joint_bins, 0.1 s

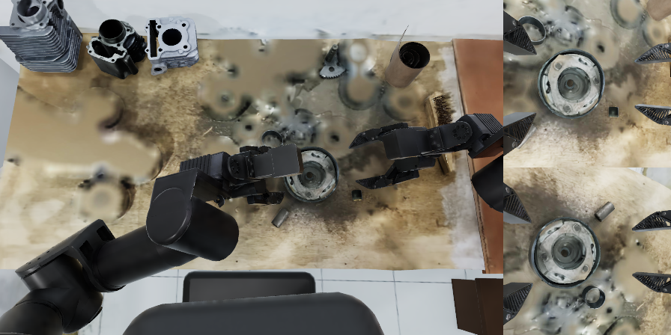R joints -18 -66 32 -109 -5 8 66, 377 -232 119, 3 51 -86, 97 18 14, 71. L joints -23 20 -58 -128 -42 78 -68, 346 -54 118, 20 -48 -86, -98 -17 -14, 70. Camera 159 -4 853, 27 1 -96, 2 -100 0

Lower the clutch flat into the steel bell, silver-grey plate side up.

done
